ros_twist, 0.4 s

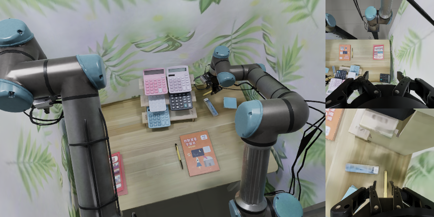R 695 -280 47, 0 1 -100, 96 26 0, 42. L 445 399 537, 0 0 -100, 2 100 0, 87. Camera -23 191 1201, 50 -13 -86, -25 -97 0

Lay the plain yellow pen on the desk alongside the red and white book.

right_twist: {linear: {x: 0.009, y: -0.010, z: -0.047}, angular: {x: 0.00, y: 0.00, z: 0.00}}
right_gripper: {position: 0.042}
left_twist: {linear: {x: 0.000, y: 0.000, z: 0.000}, angular: {x: 0.00, y: 0.00, z: 0.00}}
left_gripper: {position: 0.088}
